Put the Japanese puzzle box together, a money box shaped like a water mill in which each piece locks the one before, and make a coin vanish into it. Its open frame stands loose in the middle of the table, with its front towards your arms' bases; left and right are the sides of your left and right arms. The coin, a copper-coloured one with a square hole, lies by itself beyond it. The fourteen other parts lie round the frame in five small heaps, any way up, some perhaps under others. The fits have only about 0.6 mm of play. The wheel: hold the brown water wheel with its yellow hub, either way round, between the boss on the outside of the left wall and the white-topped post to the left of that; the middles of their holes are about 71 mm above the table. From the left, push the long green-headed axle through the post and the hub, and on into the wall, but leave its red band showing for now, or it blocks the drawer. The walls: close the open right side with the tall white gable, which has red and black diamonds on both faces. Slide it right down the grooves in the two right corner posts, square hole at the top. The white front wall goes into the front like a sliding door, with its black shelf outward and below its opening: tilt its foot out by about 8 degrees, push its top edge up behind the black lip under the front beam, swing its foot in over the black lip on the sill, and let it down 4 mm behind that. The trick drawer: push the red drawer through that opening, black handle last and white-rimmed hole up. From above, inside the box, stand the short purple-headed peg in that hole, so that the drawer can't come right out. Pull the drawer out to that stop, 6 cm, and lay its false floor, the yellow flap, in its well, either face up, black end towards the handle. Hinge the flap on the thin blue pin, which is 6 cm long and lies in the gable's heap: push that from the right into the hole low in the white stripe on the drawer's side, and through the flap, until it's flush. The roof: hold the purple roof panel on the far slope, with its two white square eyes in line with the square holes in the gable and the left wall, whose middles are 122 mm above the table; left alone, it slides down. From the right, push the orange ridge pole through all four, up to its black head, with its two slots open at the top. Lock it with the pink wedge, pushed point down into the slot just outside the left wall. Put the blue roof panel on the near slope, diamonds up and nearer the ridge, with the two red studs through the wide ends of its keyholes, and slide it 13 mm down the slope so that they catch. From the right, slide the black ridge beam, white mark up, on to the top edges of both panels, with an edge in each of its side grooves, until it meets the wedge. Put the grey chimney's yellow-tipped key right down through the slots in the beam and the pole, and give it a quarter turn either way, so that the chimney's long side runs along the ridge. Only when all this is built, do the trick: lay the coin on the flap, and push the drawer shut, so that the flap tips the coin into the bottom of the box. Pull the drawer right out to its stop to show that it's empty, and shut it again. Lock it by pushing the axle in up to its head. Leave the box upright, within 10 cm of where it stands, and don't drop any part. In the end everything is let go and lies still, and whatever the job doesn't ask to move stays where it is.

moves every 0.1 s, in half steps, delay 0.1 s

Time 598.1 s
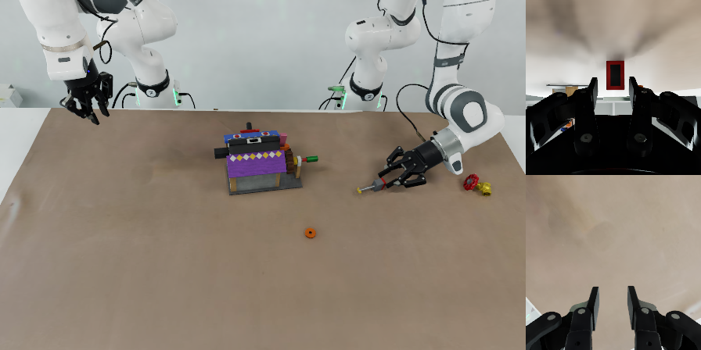C553 R400655409499600499450499414031e387575528 L593707402419551472532499405040e612582490

R500498494 L504500498
L504496502
L504494504
L502494504
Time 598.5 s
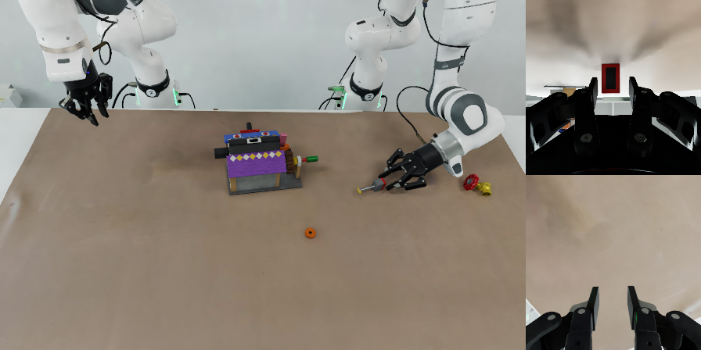C553 R400654407499600499450499414031e387575527 L593708401419551472532499405040e613583488

L500494504
R500500504 L498494504
R500500504 L496494504
R500500504 L498494504
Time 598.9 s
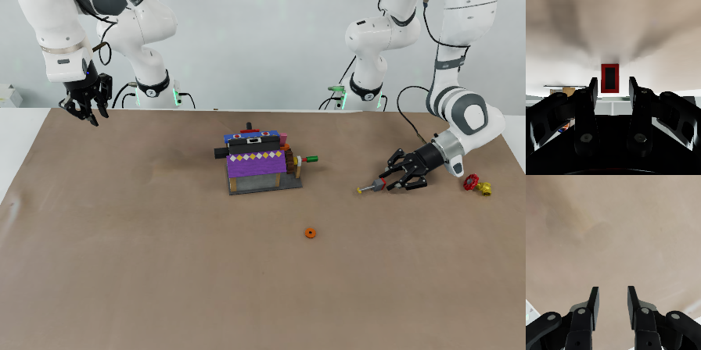C553 R400654407499600499450499414031e387575527 L593708401419551472532499405040e613583488

R500500504 L498496504
R500500504 L500496504
R500500504 L500496504
R500500504 L500496504
R500500504 L500496504
R500500504 L500496504
L500498504
L500500504
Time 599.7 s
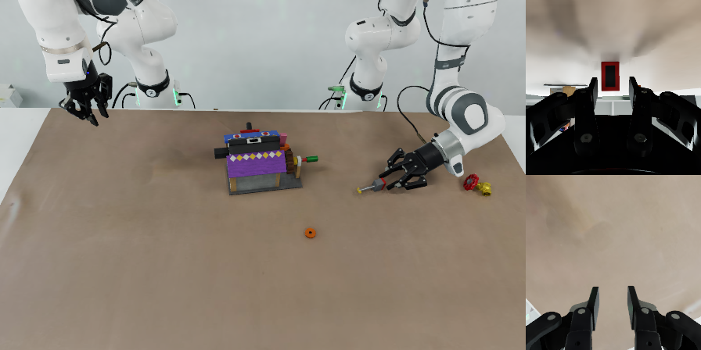C553 R399655408499600500449499414031e387575527 L593707401419551472532499405040e613583489

L500500504
L500502506
L500502504
hold
hold
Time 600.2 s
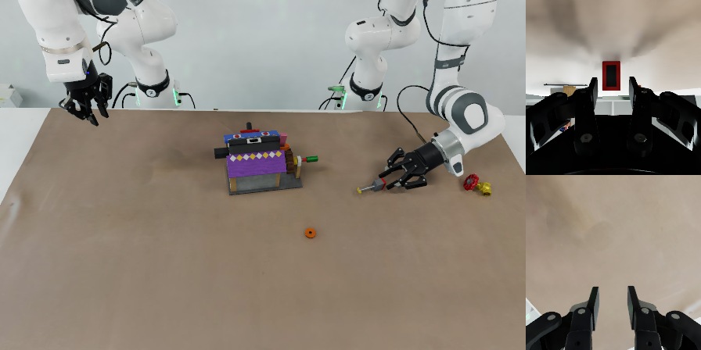C553 R399655408499600500449499414031e387575527 L593707401419551472532499405040e613583489

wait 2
L494502502500502502500
L488504502
L488504502500504504500
L490504500
L492504498
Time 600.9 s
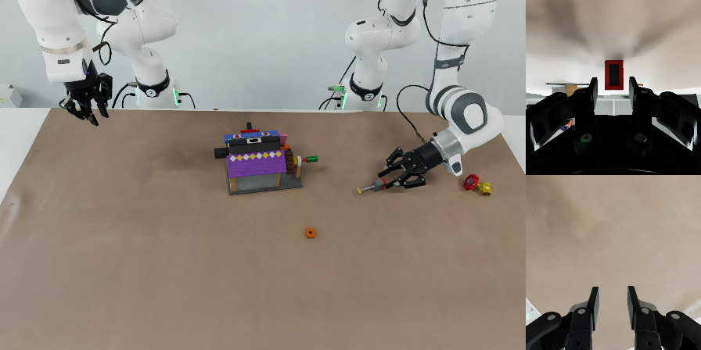C553 R399655408499600500449499414031e387575527 L592707402418550473531499405040e613583489

L496506496
L496508496
L498508496
L498508496
L498508496
L500508496
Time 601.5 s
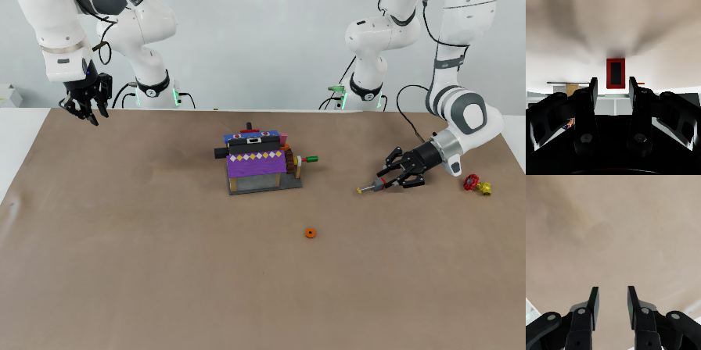C553 R399654408499600500449499414031e387575527 L591707402417549473531499405040e613583489

L500506494
L502502494
L502500492
L502498492
